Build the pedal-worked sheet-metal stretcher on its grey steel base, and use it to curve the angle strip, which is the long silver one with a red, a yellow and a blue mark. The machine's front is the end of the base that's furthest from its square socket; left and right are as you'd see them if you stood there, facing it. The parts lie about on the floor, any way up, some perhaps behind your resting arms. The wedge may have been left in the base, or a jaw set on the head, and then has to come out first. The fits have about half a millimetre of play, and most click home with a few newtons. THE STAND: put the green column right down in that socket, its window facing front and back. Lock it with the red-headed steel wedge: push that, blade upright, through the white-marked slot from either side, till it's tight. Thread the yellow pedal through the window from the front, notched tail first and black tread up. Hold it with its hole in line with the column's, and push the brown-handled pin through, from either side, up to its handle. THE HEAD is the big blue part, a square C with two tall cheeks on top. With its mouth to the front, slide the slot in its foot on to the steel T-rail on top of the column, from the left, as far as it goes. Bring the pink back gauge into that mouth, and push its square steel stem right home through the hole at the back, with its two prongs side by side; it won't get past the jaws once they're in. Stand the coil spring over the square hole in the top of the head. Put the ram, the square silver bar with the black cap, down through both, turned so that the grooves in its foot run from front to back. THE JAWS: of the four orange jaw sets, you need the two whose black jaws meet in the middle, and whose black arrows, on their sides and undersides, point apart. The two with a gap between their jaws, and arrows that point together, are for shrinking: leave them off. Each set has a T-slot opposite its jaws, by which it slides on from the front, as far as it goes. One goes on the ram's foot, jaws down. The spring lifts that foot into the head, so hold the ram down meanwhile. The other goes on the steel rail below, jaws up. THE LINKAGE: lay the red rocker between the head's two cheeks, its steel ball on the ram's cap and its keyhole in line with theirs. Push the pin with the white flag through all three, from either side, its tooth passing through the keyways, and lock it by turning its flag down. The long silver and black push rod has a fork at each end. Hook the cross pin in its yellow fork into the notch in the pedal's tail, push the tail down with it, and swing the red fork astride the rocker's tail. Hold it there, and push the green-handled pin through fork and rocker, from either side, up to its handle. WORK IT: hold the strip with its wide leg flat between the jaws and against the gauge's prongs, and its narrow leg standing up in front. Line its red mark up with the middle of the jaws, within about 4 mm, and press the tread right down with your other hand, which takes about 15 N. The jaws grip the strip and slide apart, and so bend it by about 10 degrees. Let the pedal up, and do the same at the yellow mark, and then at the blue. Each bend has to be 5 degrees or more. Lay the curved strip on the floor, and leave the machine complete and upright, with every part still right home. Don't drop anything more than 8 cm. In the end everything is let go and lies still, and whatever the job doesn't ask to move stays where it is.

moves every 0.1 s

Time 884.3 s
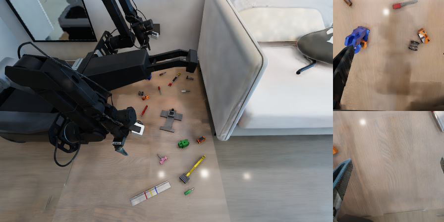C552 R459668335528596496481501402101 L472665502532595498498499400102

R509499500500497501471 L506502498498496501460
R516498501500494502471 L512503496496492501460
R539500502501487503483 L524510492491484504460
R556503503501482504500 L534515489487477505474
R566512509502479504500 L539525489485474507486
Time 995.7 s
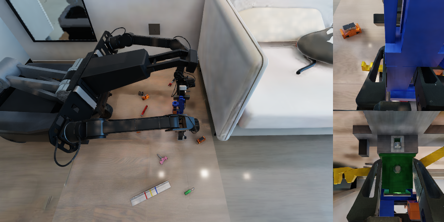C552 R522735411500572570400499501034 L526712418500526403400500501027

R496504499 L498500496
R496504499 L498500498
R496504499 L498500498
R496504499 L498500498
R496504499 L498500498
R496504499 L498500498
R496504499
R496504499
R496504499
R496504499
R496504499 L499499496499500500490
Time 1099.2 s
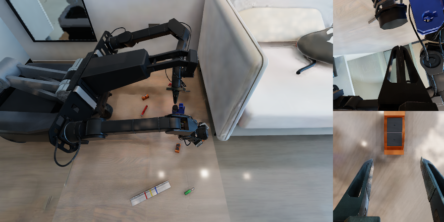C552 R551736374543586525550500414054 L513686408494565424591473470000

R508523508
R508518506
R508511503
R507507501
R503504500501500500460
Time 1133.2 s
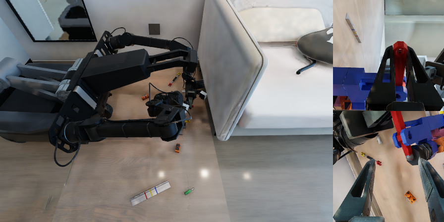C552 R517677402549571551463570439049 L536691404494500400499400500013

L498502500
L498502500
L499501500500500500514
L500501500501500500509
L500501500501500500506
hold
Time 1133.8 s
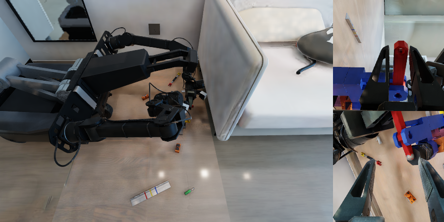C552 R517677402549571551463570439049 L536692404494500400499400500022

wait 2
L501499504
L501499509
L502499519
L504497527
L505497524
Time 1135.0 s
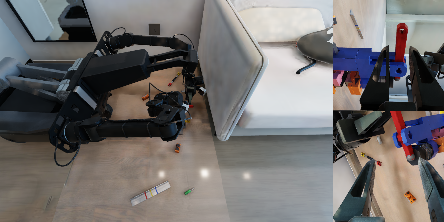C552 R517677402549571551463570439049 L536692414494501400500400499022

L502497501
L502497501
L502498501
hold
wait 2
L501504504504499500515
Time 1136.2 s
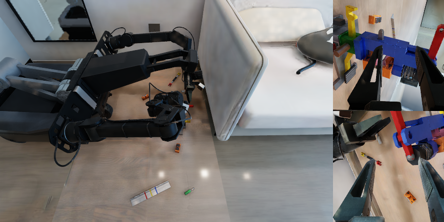C552 R517677402549571551463570439049 L538703427503540408505408460036

L493526553532494503500
L490525555533495502500
L493529557534496501500
L499532557534496500500
L504535557534497499500
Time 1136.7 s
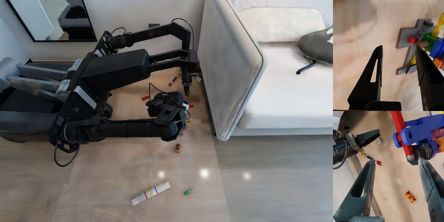C552 R517677402549571551463570439049 L538718455510584447512446416036

L507535557533498499500
L508529557532498499500
L508526557532498499500
L505518549527499499500
L503512540522500499500
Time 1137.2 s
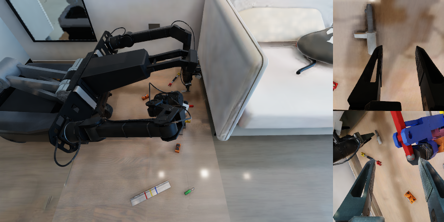C552 R517677402549571551463570439049 L542729482515599497514495401036

L500507527515500500500
L500505517509500501500
L499504507504500501500
L499503503
L498503501
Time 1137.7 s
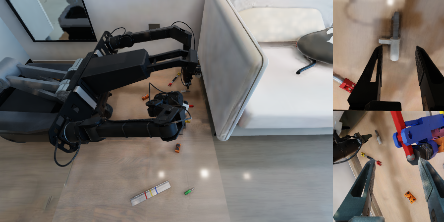C552 R517677402549571551463570439049 L543730488515599508515506401036

L498502501
L498503501
L498503500
L498502500
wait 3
L500505500
L501510501
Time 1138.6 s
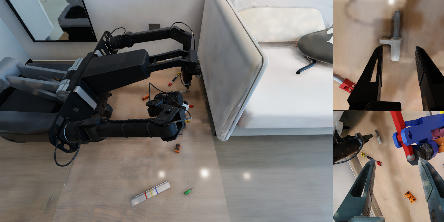C552 R517677402549571551463570439049 L543731488515599509515507401036

L502519502
L503526503501501501500
L503525503
L503520502
L503513502
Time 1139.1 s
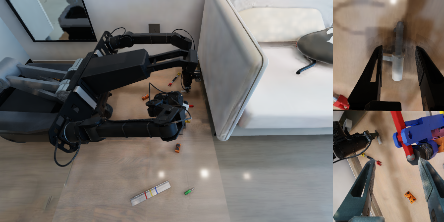C552 R517677402549571551463570439049 L544741489514599510514508401036

L503509501
L501505501499500499465
L500502500499500500465
L500500500500500500479
L500500500500500500494
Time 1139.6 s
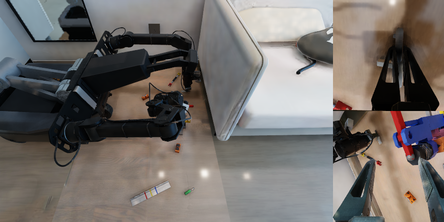C552 R517677402549571551463570439049 L544743490514599510514508401008

L500500500500500500494
L500500499499500500494
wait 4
R496506503502498501480 L500494500
R493511506503496502480 L500488500
R481527509505491506488 L498478495499498500494
R471539512508487510500 L498469490498496499494
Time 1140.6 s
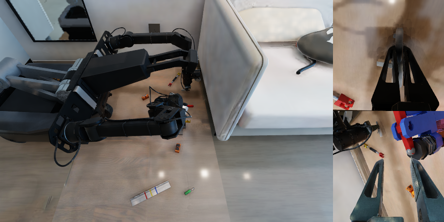C552 R513682406542568561465574442030 L543738489514599509515507401008

R463545506509487515500 L488477469494488500494
R462543500510489519500 L479489451490481501494
R467537498513492519500 L469497439487479503494
R472532499516495519500 L465498439487479504494
R481524497514497516500 L464494439487479505494
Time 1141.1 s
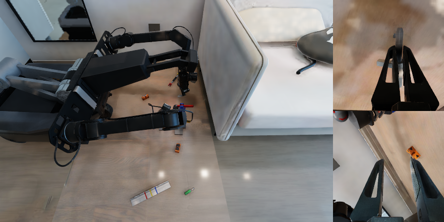C552 R497698408512556582452576456030 L532733466510599495549491413008

R487517495511499513500 L463490440487479506494
R494509496507500508500 L462485441488479506494
R496506497504500505500 L462482443488479507494
R497503499502500503500 L460478444488480508494
R498503499 L459476447489480509494
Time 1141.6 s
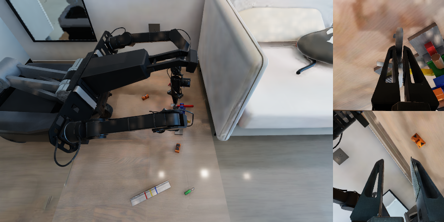C552 R495701407507548587445575463030 L515725440504597478580484443008

R498502500 L460472451490481509494
R498502500 L460471455490482509494
R498501500 L467473463491485508494
L471477471493488507494
L481484482496492505494
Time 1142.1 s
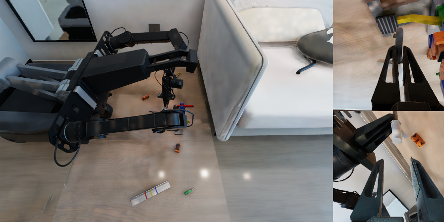C552 R495702407506548588444575463030 L499713422499594465595490470008

L487489488498496503494
L494495495
L497497497
L498499499
L499499499
L499499499
L498499499
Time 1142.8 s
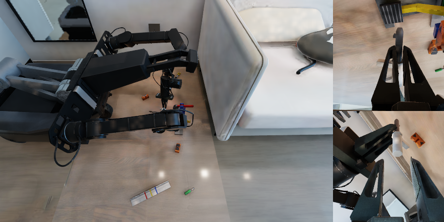C552 R494702407506548588444574463030 L497712420498593464596491472008

hold
hold
hold
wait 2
R500503504
R500505508500500501500
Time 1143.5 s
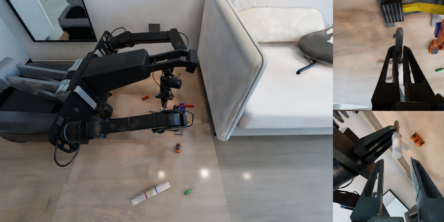C552 R494702407506548587444574463030 L497711420498593464596491472008

R500509515
R501511519499501501500
R501510519
R501508518
R502505514
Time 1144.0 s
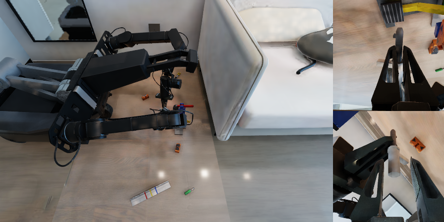C552 R494707414506549587442573463030 L497711420498593464596491472008

R502504511
R502501506500500499470
R502500503500500499470
R501499501500500500484
R500500500500500500488
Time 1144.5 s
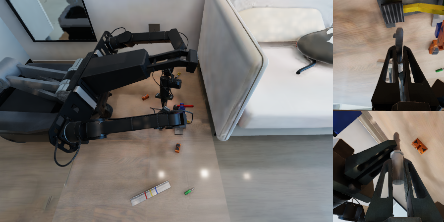C552 R495708416507549587443573463013 L497712420498593464596491472008

R500500500500500500488
R500500501500500500488
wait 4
L501500500500500500514
L500500500500500500513
L500500500500500500510
hold
hold
hold
L500495502
L501491504
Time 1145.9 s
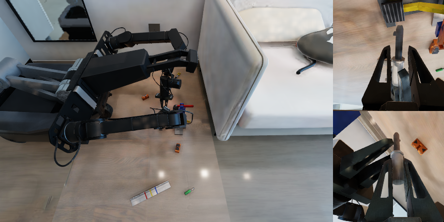C552 R495708416507549587443573463013 L497711420498593464596491472019

L501480508
L502473511
L501475510
L501483507
L499492504
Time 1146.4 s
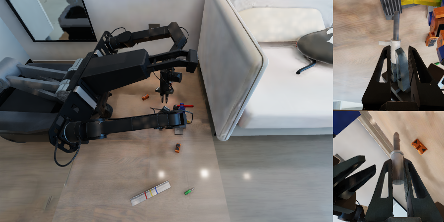C552 R495708416507549587443573463013 L497702423498593464596491472019

L499497502
hold
hold
hold
R502499494499498495490 L507501503499499500531
R505498488498496491490 L514503505498499500531
